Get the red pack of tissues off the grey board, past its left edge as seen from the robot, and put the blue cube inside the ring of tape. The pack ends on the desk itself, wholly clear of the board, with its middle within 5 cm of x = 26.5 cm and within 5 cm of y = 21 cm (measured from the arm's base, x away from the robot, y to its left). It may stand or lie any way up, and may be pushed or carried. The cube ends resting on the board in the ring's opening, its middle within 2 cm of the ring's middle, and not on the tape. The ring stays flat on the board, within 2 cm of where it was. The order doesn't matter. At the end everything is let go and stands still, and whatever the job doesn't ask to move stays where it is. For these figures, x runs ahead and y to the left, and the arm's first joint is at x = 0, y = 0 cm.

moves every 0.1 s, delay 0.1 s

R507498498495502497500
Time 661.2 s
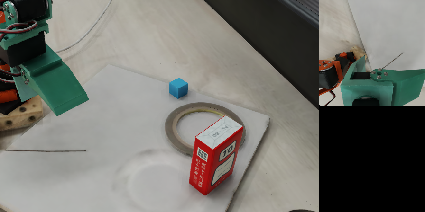C539 R464579349487598513433481572089

R516496495490504492500
R528493492485511485500
R536490490485518478500
R537489490488521475493
R536489491493524474493
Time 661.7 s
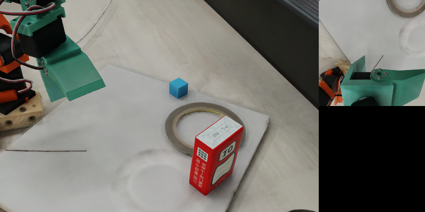C539 R476576346511599494449511586088

R535490492497524473492
R533491492500524473500
R533492492504524473500
R534492492507523473500
R536493491509521473500
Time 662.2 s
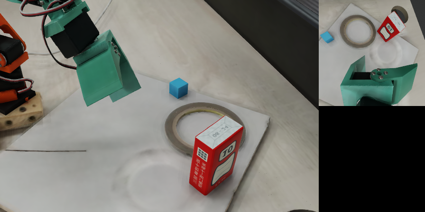C539 R494571341551583479504523597080

R538495490511519472500
R535497491511516476500
R531499492511512480500
R523500494508509485500
R516501495506506490500
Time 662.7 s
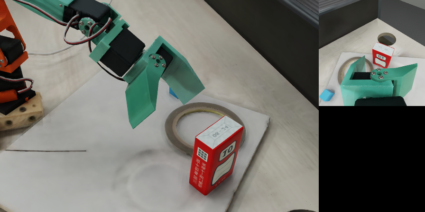C539 R512569337576559472538495592080

R509498497503503495500
R503498499
R501498500
hold
hold
